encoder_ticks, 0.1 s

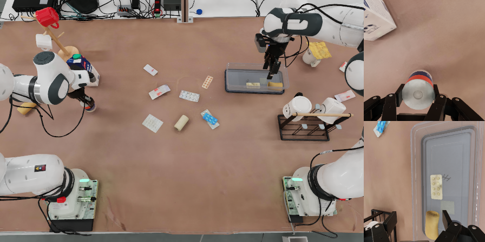R joints 15 26 -4 -106 10 110 -81, 511 -386 120, -39 5 -92, 92 -3 -39, 82. L joints 7 -3 -12 -160 2 157 21, 379 498 84, -1 0 -100, -47 -88 0, 55. Camera -85 18 1038, 36 1 -93, 0 -100 -2
2219,2345,2008,838,2160,3297,1129,82,2124,2017,1908,233,2071,3833,2290,55

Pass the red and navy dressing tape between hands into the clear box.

2227,2322,2032,818,2206,3320,1143,82,2104,1961,1914,244,1990,3763,2353,14
